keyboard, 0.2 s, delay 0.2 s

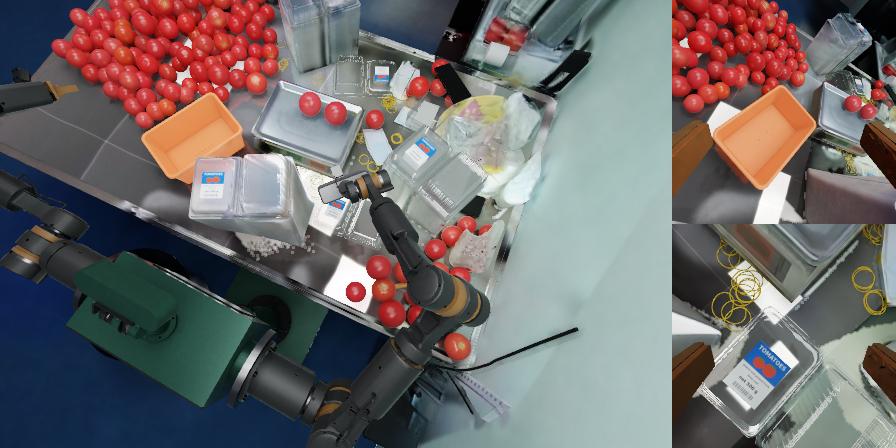R 1 917 380, -10 89 44, 93 -7 35, 72. L -644 618 488, 38 62 69, 90 -41 -13, 72. Camera 1080, -1 96 26, 100 1 0

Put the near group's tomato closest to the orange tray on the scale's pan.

R> d6 r3 s54 k4 q3 l2
